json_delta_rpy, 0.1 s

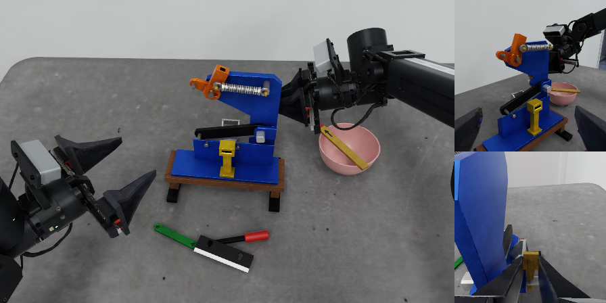R 486 -81 166, 8 96 -27, 99 -10 -7, 12. L 315 122 211, 67 -74 1, -74 -67 1, 80. Camera -39 -9 618, 67 0 -74, 0 -100 0

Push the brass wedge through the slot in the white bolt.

{"right": {"position": {"x": -0.4, "y": 0.1, "z": 1.4}, "rotation": {"roll": 0.2, "pitch": -0.1, "yaw": 0.1}, "grip": 0.00}}
